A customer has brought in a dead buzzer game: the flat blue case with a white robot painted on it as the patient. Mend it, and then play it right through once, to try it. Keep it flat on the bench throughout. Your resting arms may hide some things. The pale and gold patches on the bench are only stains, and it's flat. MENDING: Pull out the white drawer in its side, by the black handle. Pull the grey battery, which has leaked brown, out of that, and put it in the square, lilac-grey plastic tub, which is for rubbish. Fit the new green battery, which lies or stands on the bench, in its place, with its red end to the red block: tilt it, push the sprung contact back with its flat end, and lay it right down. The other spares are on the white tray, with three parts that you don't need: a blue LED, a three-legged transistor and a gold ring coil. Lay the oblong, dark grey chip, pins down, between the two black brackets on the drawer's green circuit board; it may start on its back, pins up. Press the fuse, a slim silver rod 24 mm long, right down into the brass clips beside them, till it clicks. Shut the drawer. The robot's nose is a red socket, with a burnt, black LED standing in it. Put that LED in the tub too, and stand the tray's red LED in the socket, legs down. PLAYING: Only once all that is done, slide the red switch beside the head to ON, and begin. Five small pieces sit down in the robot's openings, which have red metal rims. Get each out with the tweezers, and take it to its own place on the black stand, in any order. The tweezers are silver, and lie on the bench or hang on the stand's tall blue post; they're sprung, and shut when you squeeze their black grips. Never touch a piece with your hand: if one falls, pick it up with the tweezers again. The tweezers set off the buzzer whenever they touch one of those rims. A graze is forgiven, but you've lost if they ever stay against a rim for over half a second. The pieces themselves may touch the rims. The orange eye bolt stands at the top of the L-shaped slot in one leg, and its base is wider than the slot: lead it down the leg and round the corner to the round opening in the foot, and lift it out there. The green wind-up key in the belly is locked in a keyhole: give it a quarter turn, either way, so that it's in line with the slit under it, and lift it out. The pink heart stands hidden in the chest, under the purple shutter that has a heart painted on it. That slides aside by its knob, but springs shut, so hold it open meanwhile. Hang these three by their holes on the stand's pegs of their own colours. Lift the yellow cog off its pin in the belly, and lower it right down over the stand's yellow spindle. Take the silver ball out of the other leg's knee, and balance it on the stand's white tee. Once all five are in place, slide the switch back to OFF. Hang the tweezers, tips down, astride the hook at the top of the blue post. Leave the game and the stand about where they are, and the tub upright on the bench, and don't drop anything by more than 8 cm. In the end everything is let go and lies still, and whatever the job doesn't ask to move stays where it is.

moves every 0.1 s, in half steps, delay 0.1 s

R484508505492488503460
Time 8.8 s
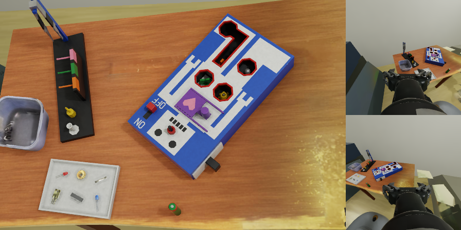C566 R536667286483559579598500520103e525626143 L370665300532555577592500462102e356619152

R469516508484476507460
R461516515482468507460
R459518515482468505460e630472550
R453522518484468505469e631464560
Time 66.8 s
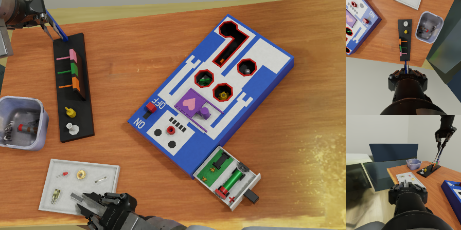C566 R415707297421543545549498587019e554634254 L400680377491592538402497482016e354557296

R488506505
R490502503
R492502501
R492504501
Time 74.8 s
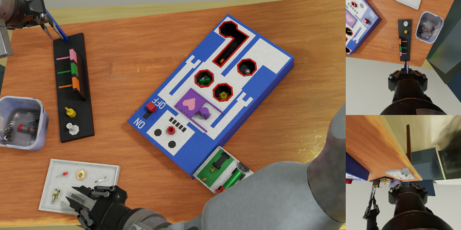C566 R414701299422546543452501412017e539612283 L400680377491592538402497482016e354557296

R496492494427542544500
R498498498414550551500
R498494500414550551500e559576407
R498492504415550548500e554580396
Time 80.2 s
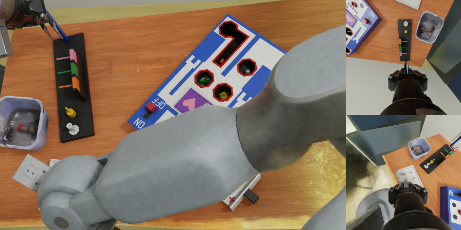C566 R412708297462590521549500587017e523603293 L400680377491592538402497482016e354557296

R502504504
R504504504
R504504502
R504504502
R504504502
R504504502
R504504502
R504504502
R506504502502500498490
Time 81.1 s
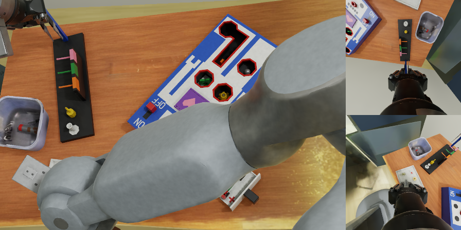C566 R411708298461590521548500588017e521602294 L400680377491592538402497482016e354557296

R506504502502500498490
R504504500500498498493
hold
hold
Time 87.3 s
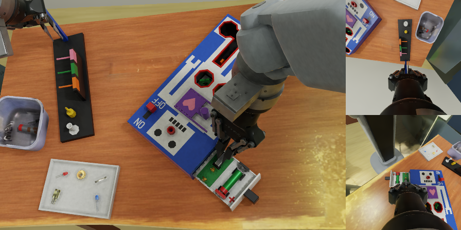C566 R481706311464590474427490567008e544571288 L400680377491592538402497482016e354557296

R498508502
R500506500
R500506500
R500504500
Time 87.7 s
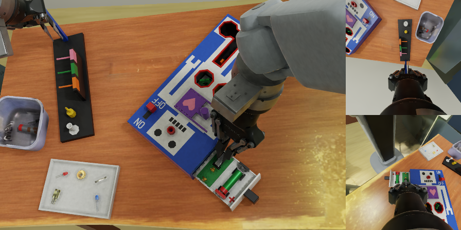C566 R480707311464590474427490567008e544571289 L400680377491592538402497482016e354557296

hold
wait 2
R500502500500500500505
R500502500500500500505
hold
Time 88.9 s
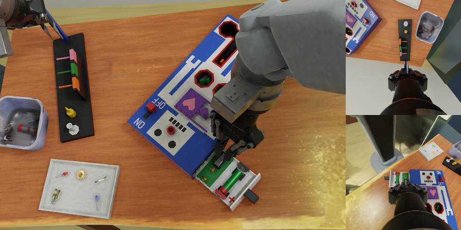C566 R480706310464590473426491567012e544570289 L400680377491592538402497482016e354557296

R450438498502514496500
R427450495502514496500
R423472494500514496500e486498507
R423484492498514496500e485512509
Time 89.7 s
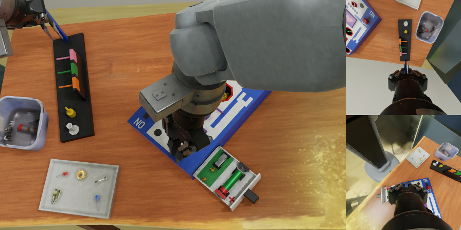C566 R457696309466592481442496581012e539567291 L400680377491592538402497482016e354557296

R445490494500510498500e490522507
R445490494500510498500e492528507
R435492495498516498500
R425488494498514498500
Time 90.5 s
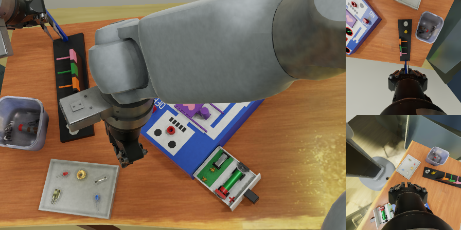C566 R436696307467593485456498590012e530575295 L400680377491592538402497482016e354557296

R476510502500506500500
R478506502
R482504501500504500500
R486504503e496520500
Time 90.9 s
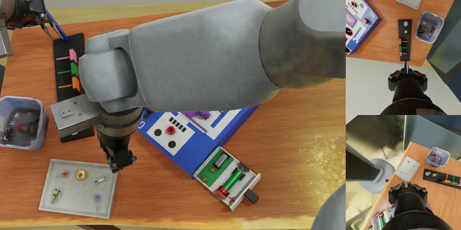C566 R432698307467593486458499591012e528579296 L400680377491592538402497482016e354557296

R486504503500504500500e498520500
R488504501
R488502501500504498500
R488500501
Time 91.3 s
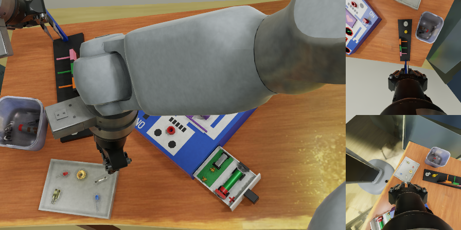C566 R430699307468594487461499592012e527582296 L400680377491592538402497482016e354557296

R492498503
R498498504
R498498504
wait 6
R488514497
R479524494
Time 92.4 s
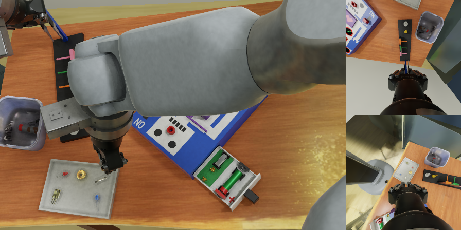C566 R429700308467594487461499592012e525583296 L400680377491592538402497482016e354557296

R479530490
R490520495500502500500
R494518496e500524498
R494518494
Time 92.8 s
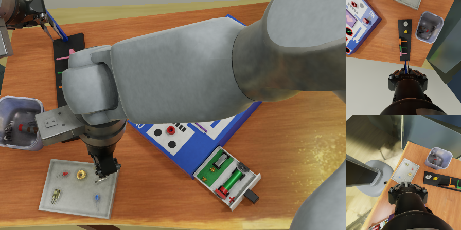C566 R425704307467594488461498592012e522586297 L400680377491592538402497482016e354557296

R493516492
R496512496
R496512498
R498514498
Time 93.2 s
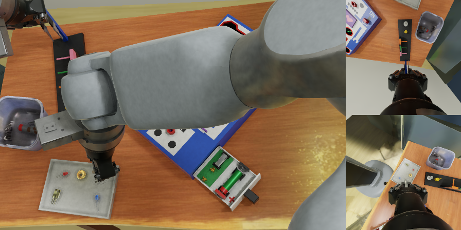C566 R424706306467594488462499592012e521589297 L400680377491592538402497482016e354557296

R500514498
R500512496
R500512498
R500508498e506516496
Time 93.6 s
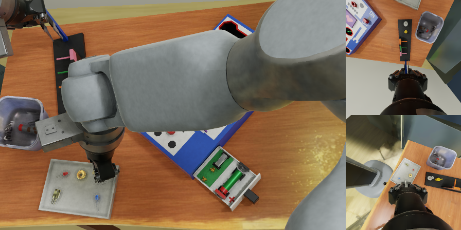C566 R423708306467594488462499592012e521591297 L400680377491592538402497482016e354557296

R502506498e508514495
R502502496
R504502498
R504502498
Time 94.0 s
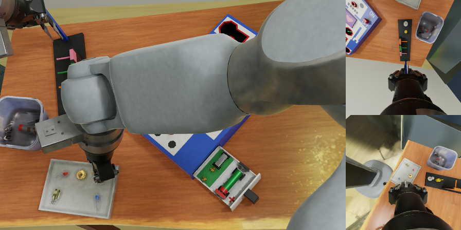C566 R423709306467594488462499592012e521592296 L400680377491592538402497482016e354557296

R504502498
R504502498
R504502498
R502502498
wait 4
R502502500500500500488
R502502500500500500488
R502502498500500500493
hold
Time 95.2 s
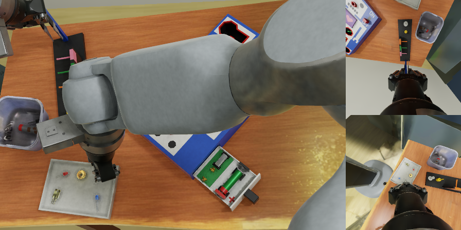C566 R423709306467594488462499592003e521592296 L400680377491592538402497482016e354557296

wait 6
R500486500
R500470500
R516446503500496502498
R533428508502490502498
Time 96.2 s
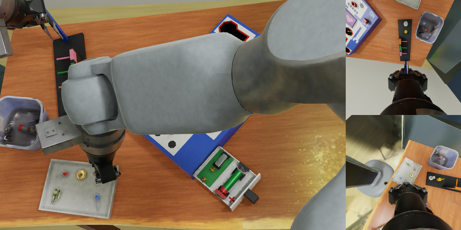C566 R425705304468594486461500592003e524589296 L400680377491592538402497482016e354557296

R555448508502486502498
R564474503502484504498e557476484
R574492500502484502498e561488479
R540490501502490502498
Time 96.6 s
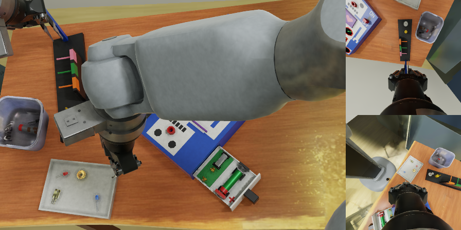C566 R439699305468594484451498587003e533583294 L400680377491592538402497482016e354557296

R538488503502490502498
R554486502502484502498
R575490506502484500498
R542490505502490502498e535494483
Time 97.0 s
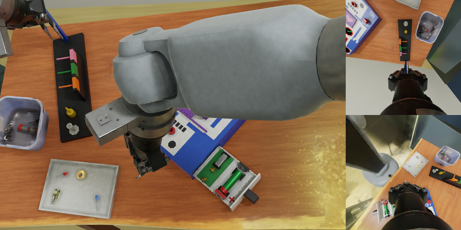C566 R450698304470593482442497582003e541580290 L400680377491592538402497482016e354557296

R542490503502490502498e537498481
R552488498502486504498
R570488503502484502498
R542490505502490500498
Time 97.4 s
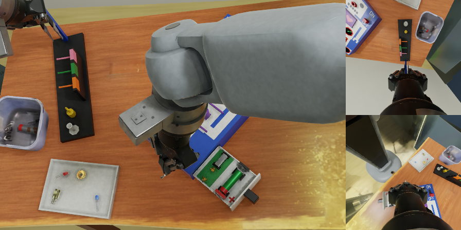C566 R461697303471593480435496576003e548579286 L400680377491592538402497482016e354557296

R541492507502490502498
R552494504502484502498e536500475
R565496507502488500498e540500471
R538494505502492502498
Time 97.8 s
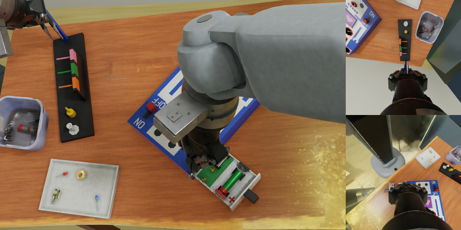C566 R472697303472594478428495570003e554577283 L400680377491592538402497482016e354557296

R519510507
R505520510502496502498
R501524508
R501520508
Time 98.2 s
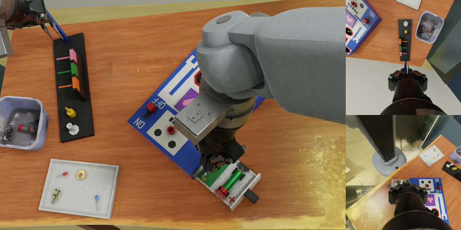C566 R475700304473594478427495568003e556579281 L400680377491592538402497482016e354557296

R499516508
R497508508
R494504506
R492506507
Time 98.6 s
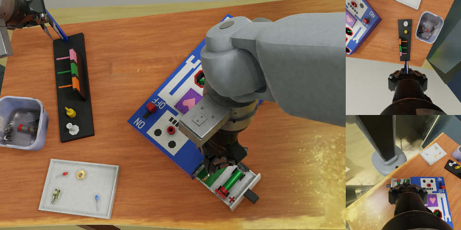C566 R476703304473594478427495568003e555581282 L400680377491592538402497482016e354557296

R492508507
R494508506
R494508506
R494504506e498514500
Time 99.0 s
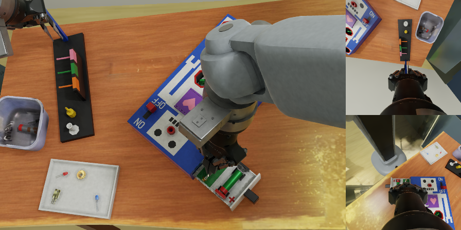C566 R475706304473594478427495568003e554582282 L400680377491592538402497482016e354557296

R494500506e500510500
R494496506
R497496508
R496494506
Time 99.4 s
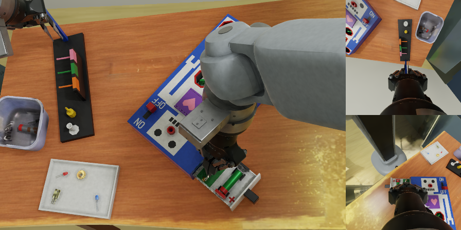C566 R475706304473594478427495568003e554583282 L400680377491592538402497482016e354557296

R494494506
R496496504
R498498504
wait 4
R498502500
R498506502
R498508500
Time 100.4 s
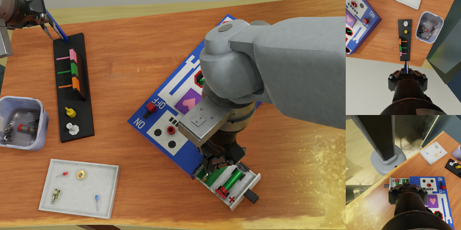C566 R475706305472594478426494568003e554583282 L400680377491592538402497482016e354557296

R500510498
R500510496
R500512496
R502512496
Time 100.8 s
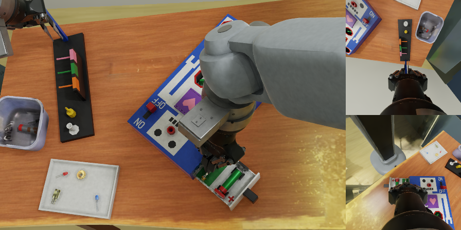C566 R474707306472594478426494568003e554584282 L400680377491592538402497482016e354557296

R502512496
R502508496
R502506498
R502506496
R502506496
R502506496
R502506496
R502506496
R502506496
R502506496498500500514
R504506496498500500508
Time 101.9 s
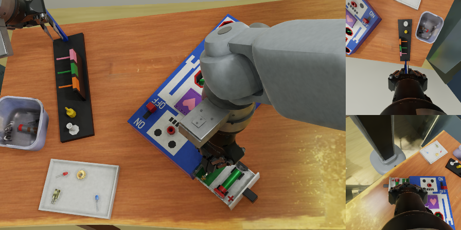C566 R474708306472593478426493567004e554584283 L400680377491592538402497482016e354557296

R504506496500500500505
R502504496
R502504496
R502504496
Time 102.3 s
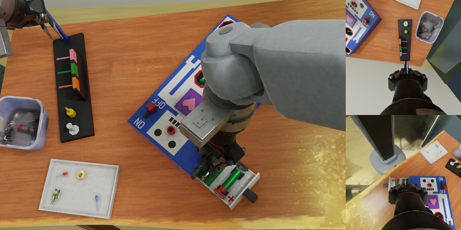C566 R474708306472593478426493567010e554584282 L400680377491592538402497482016e354557296

R504492496
R504480494
R511460491
R519446487500500498500
R538460475502500494500
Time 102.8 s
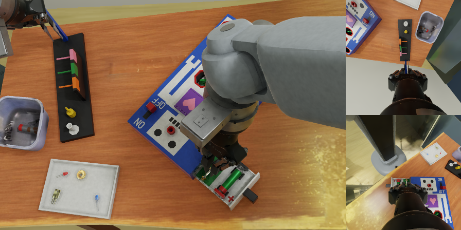C566 R477702304473594478426494567010e557581280 L400680377491592538402497482016e354557296

R551482462502500494500
R557498456500500494500e547500458
R557500456502500494500e547504454
R549500458502502494500
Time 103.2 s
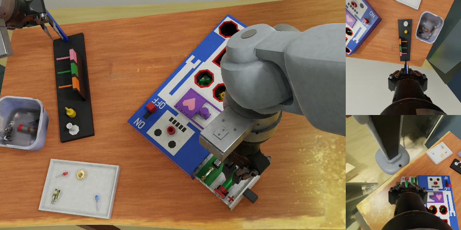C566 R487700297477595480426496567010e565578273 L400680377491592538402497482016e354557296

R543500459
R532500474500500496500
R523512482
R515520489
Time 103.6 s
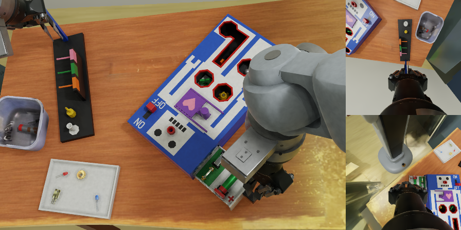C566 R494701292480596481426498567010e570578268 L400680377491592538402497482016e354557296

R513522489
R511520489500500498500
R509516491
R505514492e506516494
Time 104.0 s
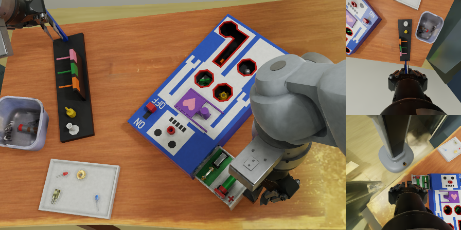C566 R496704291481596481426499567010e570579267 L400680377491592538402497482016e354557296

R506512494e506516494
R506512494
R506510496
R506510496
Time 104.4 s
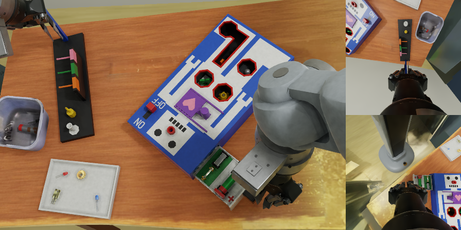C566 R497706290481596481426499567010e571581267 L400680377491592538402497482016e354557296

R506506496
R504504496
hold
hold
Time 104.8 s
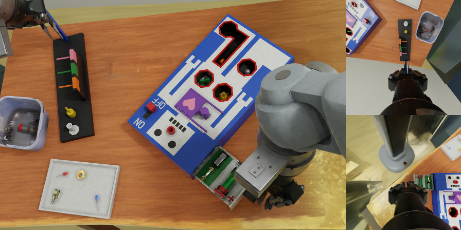C566 R498707290481596481426499567010e570581268 L400680377491592538402497482016e354557296

R479502518
R457502539
R461498537500500498500
R465498537
R464500535
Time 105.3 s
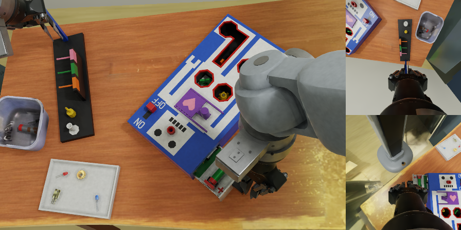C566 R491707296482596480426500567010e565583273 L400680377491592538402497482016e354557296

R463500537e474518524
R476500524e485516513
R479500520
R481500517
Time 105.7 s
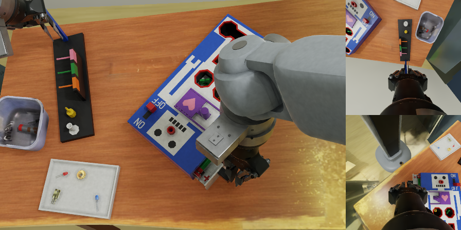C566 R485707301482596480426500567010e560585277 L400680377491592538402497482016e354557296

R481500517
R485500513
R487500511
R490500507
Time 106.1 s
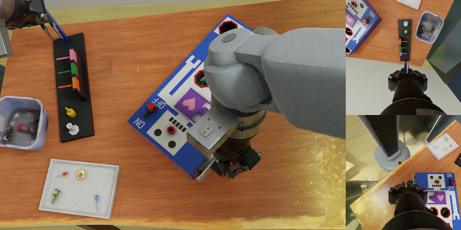C566 R483707304482596480426500567010e558586279 L400680377491592538402497482016e354557296

R492498507
R490498507
R489498509
R489500509
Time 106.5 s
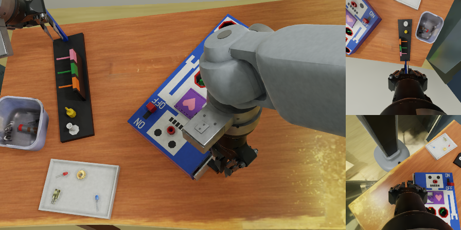C566 R481707305482596480426500567010e557586280 L400680377491592538402497482016e354557296

R492500507
R494500502
R494498502
R494498502
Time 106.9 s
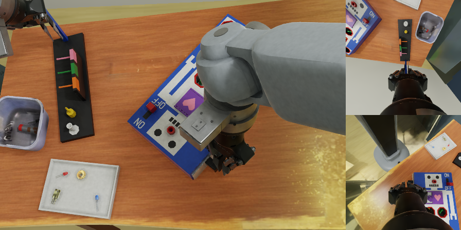C566 R481708306482596480426500567009e556586281 L400680377491592538402497482016e354557296

R494498502
R494498502
R496498502
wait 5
R496458496500502502506
R495416492500504502506
R472432500498508506500
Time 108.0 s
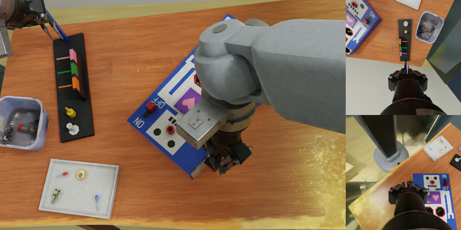C566 R479700305480596480427499569013e557585280 L400680377491592538402497482016e354557296

R444472502495514510500e498518500
R434494501493516511500e488538507
R462500497496508506500
R462502501496508506500
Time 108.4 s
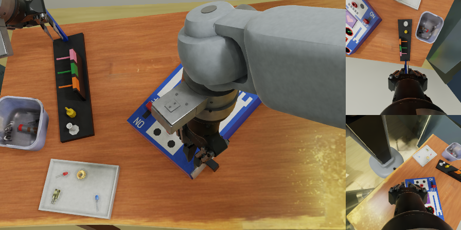C566 R468695307471594480434495575014e556587280 L400680377491592538402497482016e354557296

R446504502493514509500
R430504503493516511500
R460506501494510506500
R460506499494508506500e488532501
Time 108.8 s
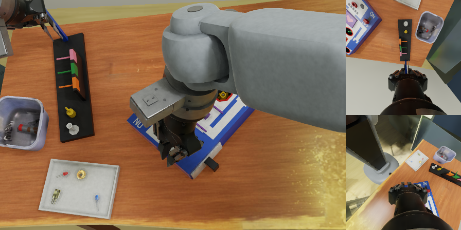C566 R456695308463591480441493581014e553591282 L400680377491592538402497482016e354557296

R446506504493514511500e484542503
R430504499491516513500
R462506499492510507500
R460506501492508507500
